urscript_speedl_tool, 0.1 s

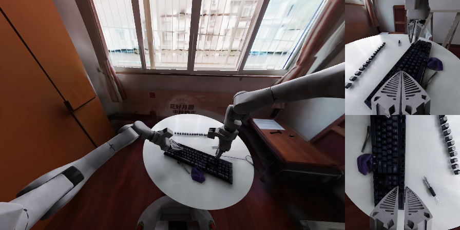R 295 584 369, 0 100 -1, 42 1 91, 21. L 59 589 425, 77 64 8, 9 1 -100, 0. Base. Camera 633, 0 57 82, 100 0 0

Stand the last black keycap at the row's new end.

speedl(in_tool([-0.001, 0.001, 0.003, 0.00, 0.00, 0.00]), a=5) # right
rq_move(211) # right
speedl(in_tool([0.000, 0.000, 0.000, 0.00, 0.00, 0.00]), a=5) # left
rq_move(255) # left
set_base([0.000, 0.000, 0.00])
